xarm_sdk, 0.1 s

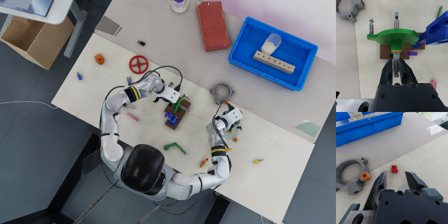R 389 -258 45, 66 -45 -60, -56 -83 1, 41. L 327 40 80, -5 -48 -88, -99 13 -2, 12. Camera 49 -72 1468, 16 7 -98, 40 -91 0
right.set_servo_cartesian([389.1, -258.0, 45.4, 179.2, -52.8, -33.6])
right.set_gripper_position(420)
left.set_servo_cartesian([327.1, 40.2, 80.1, -178.9, -28.6, -97.7])
left.set_gripper_position(125)

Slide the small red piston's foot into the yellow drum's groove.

right.set_servo_cartesian([389.0, -257.8, 42.3, 179.0, -53.9, -34.8])
right.set_gripper_position(422)
left.set_servo_cartesian([327.2, 40.2, 80.1, -178.9, -28.6, -97.7])
left.set_gripper_position(0)
